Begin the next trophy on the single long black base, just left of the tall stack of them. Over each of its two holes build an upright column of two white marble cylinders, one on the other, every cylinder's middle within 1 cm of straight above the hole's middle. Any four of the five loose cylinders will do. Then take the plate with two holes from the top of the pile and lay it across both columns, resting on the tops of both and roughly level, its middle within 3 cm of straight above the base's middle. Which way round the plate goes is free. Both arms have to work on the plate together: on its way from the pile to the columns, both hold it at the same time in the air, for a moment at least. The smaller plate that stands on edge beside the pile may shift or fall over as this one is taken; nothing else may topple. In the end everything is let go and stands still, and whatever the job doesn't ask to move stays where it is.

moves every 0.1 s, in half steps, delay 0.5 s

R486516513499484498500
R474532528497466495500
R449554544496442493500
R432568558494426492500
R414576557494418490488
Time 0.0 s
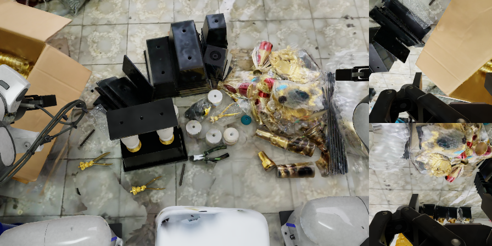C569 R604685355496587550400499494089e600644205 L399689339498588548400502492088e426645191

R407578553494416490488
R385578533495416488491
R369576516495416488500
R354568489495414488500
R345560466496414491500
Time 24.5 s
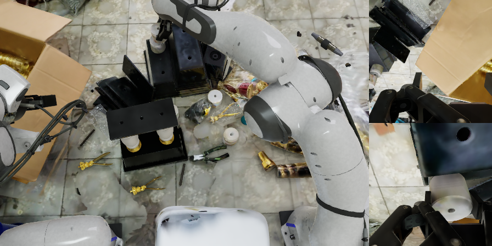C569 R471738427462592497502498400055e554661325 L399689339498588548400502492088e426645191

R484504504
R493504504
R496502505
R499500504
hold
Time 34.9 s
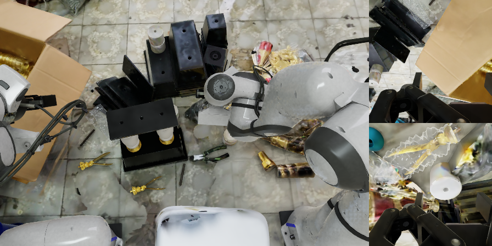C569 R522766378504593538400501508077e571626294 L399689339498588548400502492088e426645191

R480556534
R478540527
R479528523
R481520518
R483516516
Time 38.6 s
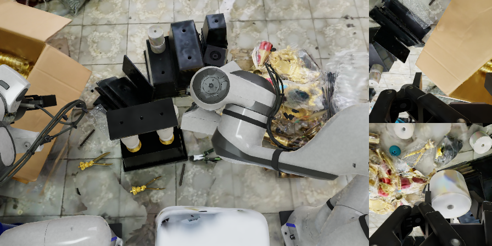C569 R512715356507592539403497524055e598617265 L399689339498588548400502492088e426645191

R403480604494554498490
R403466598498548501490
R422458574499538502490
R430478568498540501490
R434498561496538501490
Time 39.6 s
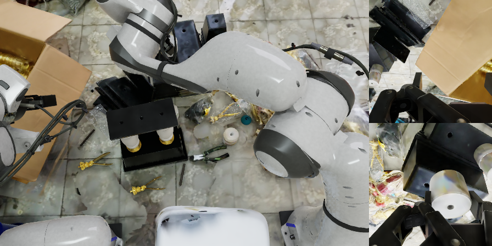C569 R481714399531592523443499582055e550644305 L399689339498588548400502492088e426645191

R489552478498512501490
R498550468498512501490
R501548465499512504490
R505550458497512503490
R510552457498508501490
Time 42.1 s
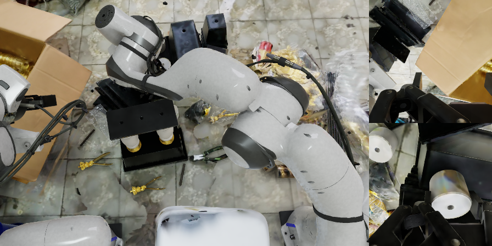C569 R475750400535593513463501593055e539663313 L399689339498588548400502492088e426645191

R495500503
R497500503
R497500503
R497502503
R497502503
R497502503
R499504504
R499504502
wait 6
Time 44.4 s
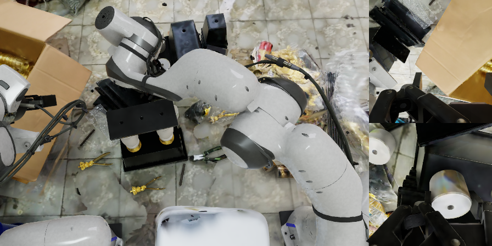C569 R474752400535593513463501593055e539665313 L399689339498588548400502492088e426645191

R499508502502500501521
R499508502502500501521
R499508502502500501515
R499508502502500501506
R500508500
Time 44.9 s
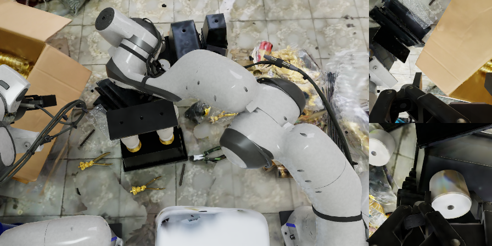C569 R474753400535593513463501593055e538666313 L399689339498588548400502492088e426645191

R500506500
hold
hold
R502498499
R502498499
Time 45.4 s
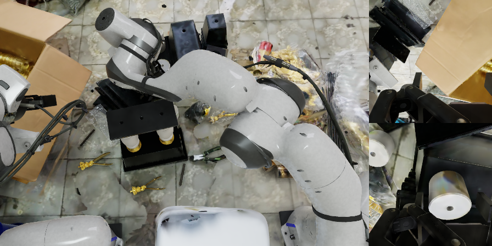C569 R474753401535593513463500593077e538666313 L399689339498588548400502492088e426645191

R502498499
R501480498
R497462497
R499434489
R501408482
R529392456
R556386430
R591388402495500496500
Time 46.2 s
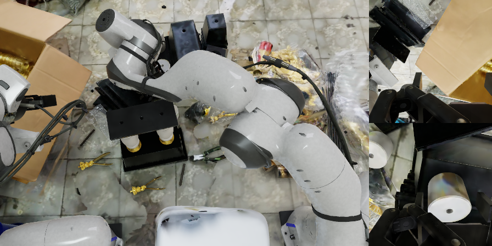C569 R474754401535593514463500593077e538665313 L399689339498588548400502492088e426645191

R615390382492500498500
R629392369494500500500
R632396364
R638408359
R638420357
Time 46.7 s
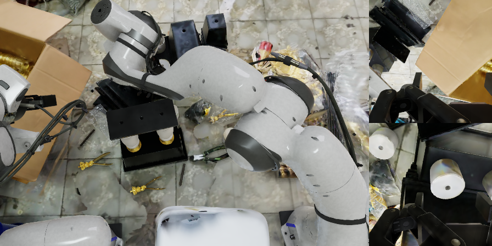C569 R474740398533593516463498593077e542656309 L399689339498588548400502492088e426645191

R643444356499498504500
R646464359500498506500
R649494364500498508500
R649518371500498508500
R646548382500498508500
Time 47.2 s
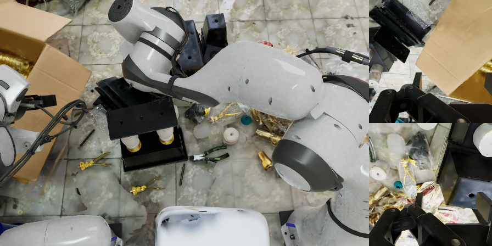C569 R494720379534593512464501593077e560632294 L399689339498588548400502492088e426645191

R643568394502498509500
R636586404501498511500
R630596411501498511500
R600610428501498511500
R572622441503498511500
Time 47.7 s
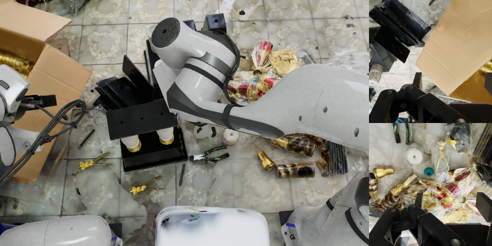C569 R518717356533594510464502593077e584618276 L399689339498588548400502492088e426645191

R499614479504500509500
R440602515502500507500
R418600542
R418612557
R444606553
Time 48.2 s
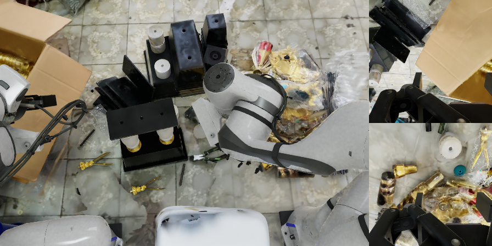C569 R541736340529595509463502593077e600617265 L399689339498588548400502492088e426645191

R467594547
R479560538
R483528533
R484506529
R484494527
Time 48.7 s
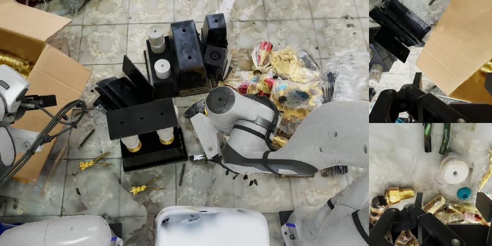C569 R536756339523597510463499593077e591617272 L399689339498588548400502492088e426645191

R487492524
R488492522
R491496518
R493498511
R497502503
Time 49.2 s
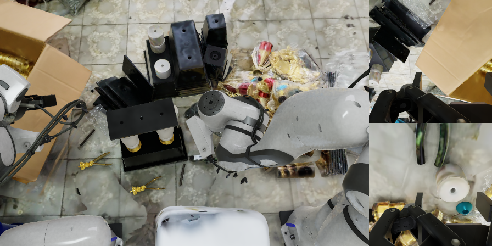C569 R534767341525596509463501593077e580620281 L399689339498588548400502492088e426645191

hold
hold
R504498499
R504496499
R504496499
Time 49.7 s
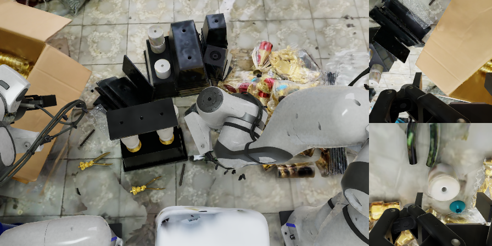C569 R532766344524596510463499593077e579620282 L399689339498588548400502492088e426645191

R502496499
R502496499
hold
hold
R504512499
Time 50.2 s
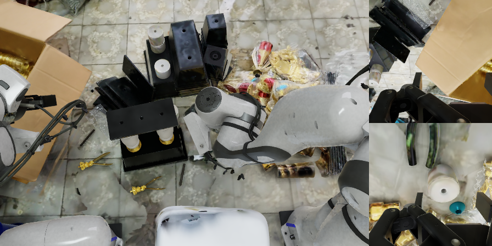C569 R532766344525596510463500593077e579620282 L399689339498588548400502492088e426645191

R508526500
R512546501
R514566502
R512574503
R512574503498500506500
R509564505498500506500
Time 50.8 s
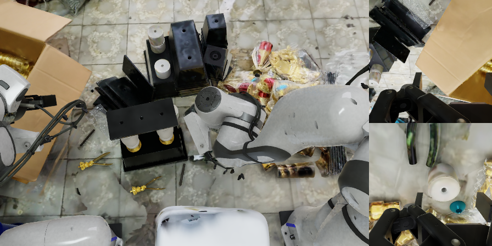C569 R532766344526596510463500593077e578620283 L399689339498588548400502492088e426645191

R507552506500500506500
R503536505500500506500
R499522504500500506500
R497514503500500506500
R495510505502500507500
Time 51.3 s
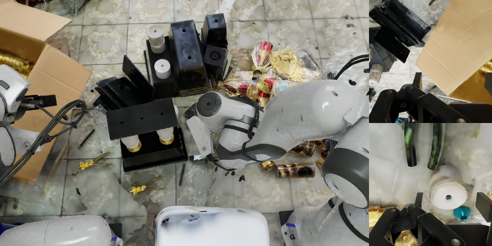C569 R535775344527596510463501593077e574623288 L399689339498588548400502492088e426645191

R495510505502500507460
R496510505500500506460
R499510502501500504460
R501508498499500502460
R501506496499500502460
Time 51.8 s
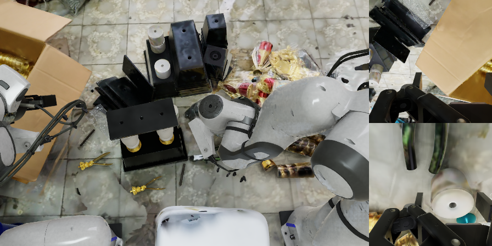C569 R536779344527596509463502593077e572624291 L399689339498588548400502492088e426645191

R502506494499500502460
R502506494499500502460
R502506494
R502506492
R502506492
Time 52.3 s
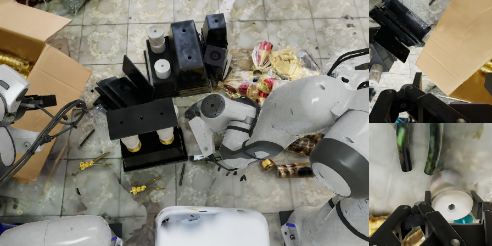C569 R536780346525596510463500593056e572624291 L399689339498588548400502492088e426645191

R502506492
R500486492
R500468492
R501430496
R500392500
R496354522
R493328542
R486316560
R483314572
R477322579494498498490
R470330581492498498490
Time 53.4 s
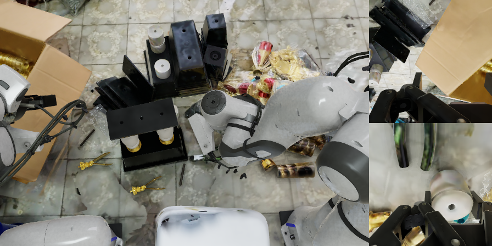C569 R535774348524596511464499593055e574623288 L399689339498588548400502492088e426645191

R450342584492498498490
R433354585492498500490
R407372589490498499490
R386390591490496497490
R363414593488496497490
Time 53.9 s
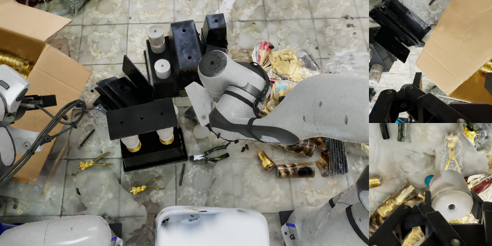C569 R533744362524596513464496593055e585618279 L399689339498588548400502492088e426645191

R345432590488496497490
R333448589486498498490
R325456587486498498490
R320468584488496499490
R331476574488496499490
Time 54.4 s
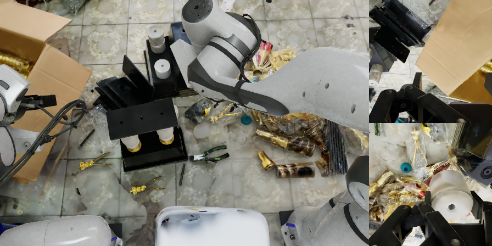C569 R521719380524596515464495593055e580621284 L399689339498588548400502492088e426645191

R356476558491496502490
R364476552496496507490
R367470547499496512490
R396498517497494510490
R418530498495494509490
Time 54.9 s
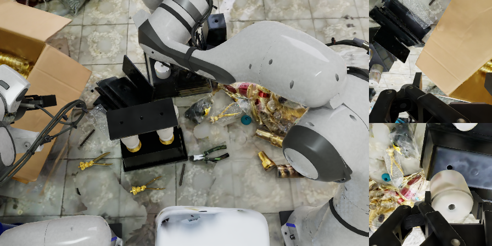C569 R497713396527596512465498594055e561634301 L399689339498588548400502492088e426645191

R449558476494494507490
R474574460492496506490
R484576458492498506490
R494576455493500504490
R498562454493500504490
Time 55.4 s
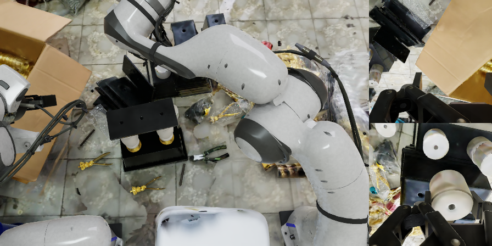C569 R479718406527595512465498594055e545656314 L399689339498588548400502492088e426645191

R498550456493500504490
R496522460493500504490
R496498462493500504490
R493484465495500505490
R493484465495500505490
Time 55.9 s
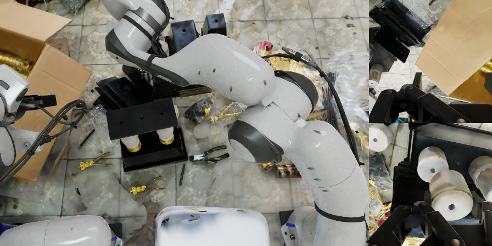C569 R475735406527596512463498593055e543660315 L399689339498588548400502492088e426645191

R493484465495500505490
R493484465493500504490
R494484469495500505490
R496486478
R499490487
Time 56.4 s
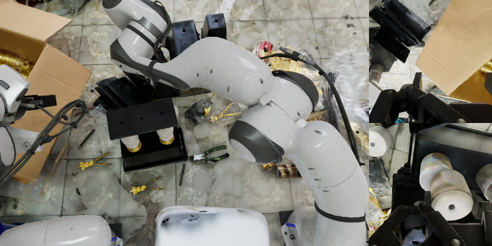C569 R475742405527596512463498593056e543659314 L399689339498588548400502492088e426645191

R501498496
hold
R498506506
R498504506
R498502508
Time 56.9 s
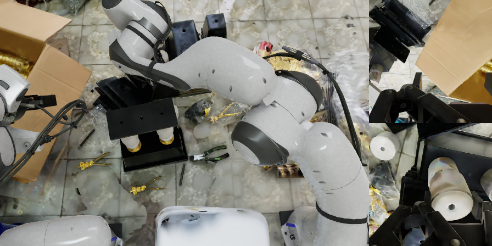C569 R474739400525596510463500593055e544656313 L399689339498588548400502492088e426645191

R498502508
R498502506
R498502506
R496502505
R496502505
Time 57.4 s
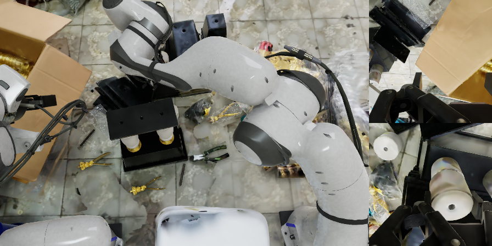C569 R475739400524597510463500593055e545655312 L399689339498588548400502492088e426645191

R497502503
R497502503
R497502503
R497500503
R497500503
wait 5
R502504499
R504508499
R504514499
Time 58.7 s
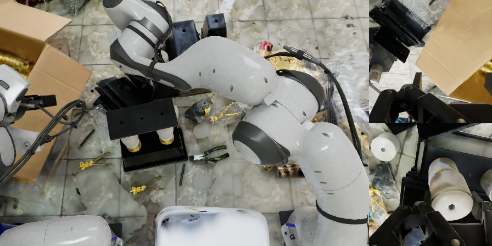C569 R474740401524597510463500593055e544656313 L399689339498588548400502492088e426645191

R504516499
R502516499
R502516499
R501512498
R501510498
R501510498500500500521
R501510498500500500521
R502510499500500500521
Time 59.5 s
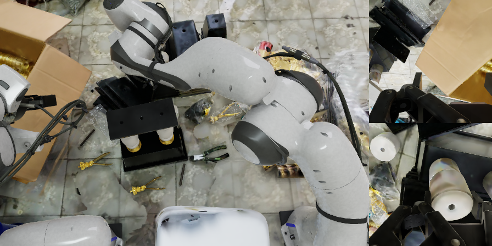C569 R475742401525596509463500593055e544657313 L399689339498588548400502492088e426645191

R502508499500500500514
R502504499500500500505
hold
hold
R502498499
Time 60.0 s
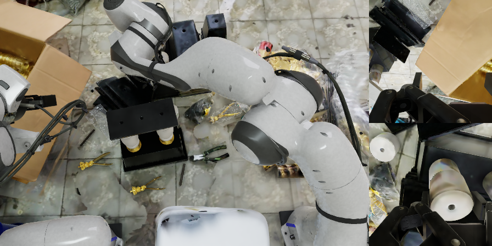C569 R474742401524596509463500593067e544657313 L399689339498588548400502492088e426645191

R502498499
R502498499
R502496499
R502496499
R501476498 L517500507496510505500
R499458498 L534500513494518509500
R499428496491496504500 L569504527485540519500
R500406492482494505500 L597506541478556529500
R518402486454482518500 L618514555470570535500
R531410486432472529500 L625520565466578541500
R531438494439474527500 L587518555473556530500
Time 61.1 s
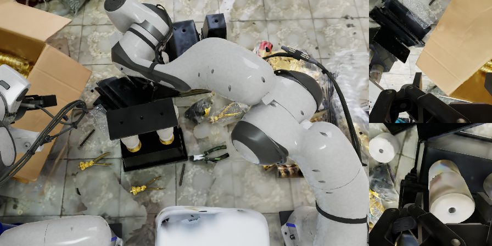C569 R474743401524597510463500593076e544657313 L399689339498588548400501493088e425644192

R523458506455478537468 L585528560471558529477
R506484502474484536468 L549522542478540521477
R505480483476486551472 L565528549476552527481
R503470474486490567482 L584538558472564528491
R515464469494494561491 L568532547478552521500
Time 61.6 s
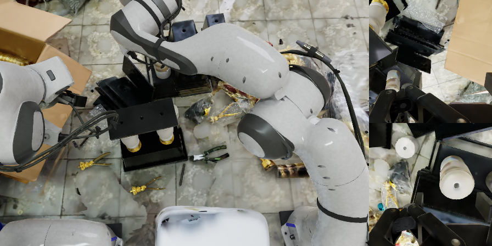C569 R477727398516598491457515589076e548655316 L419690345497592539406485529088e418637200

R531454461501500573500 L581544559474558520500
R536454445504502586500 L585558567471568521500
R543458435507506597500 L599572577467580524500
R559486419502506598500 L601590587464586527500
R567520404501506596500 L596604597463588529500
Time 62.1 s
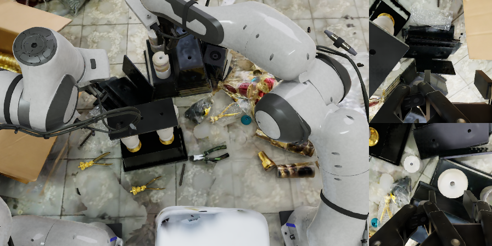C569 R477721401485596475447513584045e559652321 L434695353495596528423478560066e415625217

R559536406501508596500 L569620606464588527500
R545512427508512600500 L544628612464588527500
R531468448513514605500 L497634611463588521500
R524434457516512610500 L461632612463586515500
R522420466521518607500 L420624603464584511500
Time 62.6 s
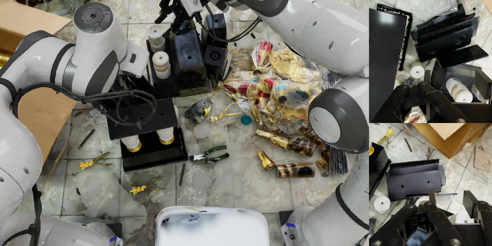C569 R478702401428567481454474585045e579632311 L452706363493598516461483590066e417618242

R519418476524526604500 L389614596464584509500
R516426486532548581500 L371604585467582508500
R515432490538568560500 L367598578467582508500
R510446492530554535500 L388592561472568505500
R508452488522532516500 L409590546478554504500
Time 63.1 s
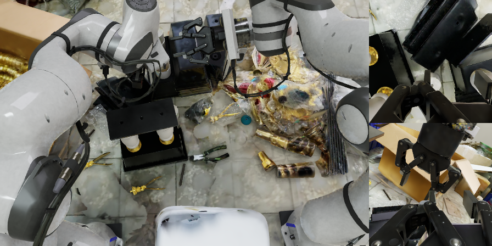C569 R486703389401508490487454588045e588628306 L457729379484599500516502599066e427620274

R510452494516512509500 L434588530487536503500
R509452505512506508500 L449586519493522502500
R507456506510502509500 L460586510498512501500
R505462505508502508500 L464584505499508502500
R501470504507500506500 L466572501500506500500
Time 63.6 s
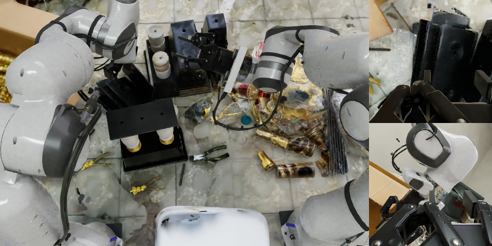C569 R488697386407467517534445577045e590628307 L436749391478597489559522578066e429628294

R499480504505500505500 L469558498
R497490503 L474536497
R497496503 L478518498
R497500503 L480508497
R496502505 L482504497
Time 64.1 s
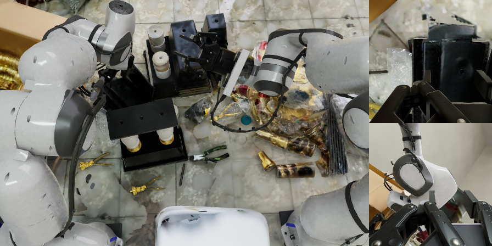C569 R489693385408465519538442573045e590626304 L430764393476596486566526570066e429634303

R498502506 L482504497
R498502506 L482504497
R499504504 L483504495
R497504503 L487502494
R497504503 L493498496
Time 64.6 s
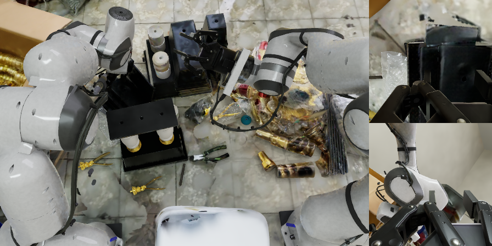C569 R489691385409463519539442572045e590626303 L428769393476596486566527570066e428637306

R498504501 L499496496
L502494499
L502494499
L502494499
L503496497
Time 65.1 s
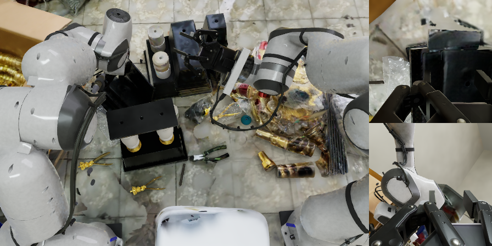C569 R489691385409463519539442571045e590626303 L426771393476596487568526569066e428637306

L503498497
hold
hold
hold
hold
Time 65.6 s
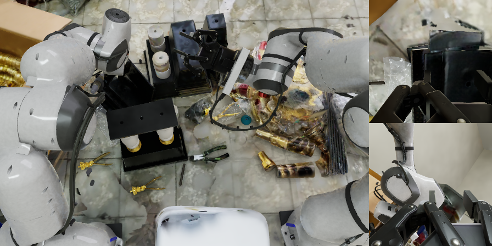C569 R489691386409463519539442572045e590626304 L426770393476596487568526569066e428636306

L501504504
L500510508500502500500
L497514512500504500500
L496518515
L496524515
L496530515
L496532515
L496530515
L496528515
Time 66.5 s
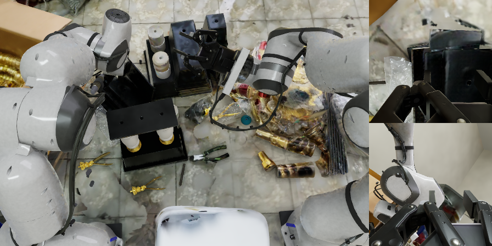C569 R489691386409463519539442572045e590626304 L426770392476596488568526568066e428636305

L496524515
L496524515
L496522515
L496524515
L495524517
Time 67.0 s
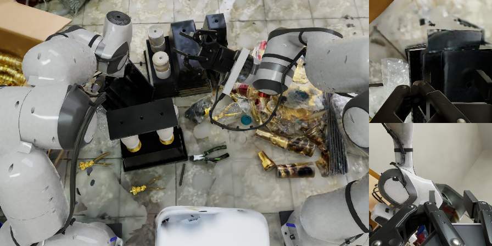C569 R489691386409463519539442572045e590626304 L426772392476596488569526567066e428637307

L495524517
L493524517
L493524517
L500500500
L500500500500500500500
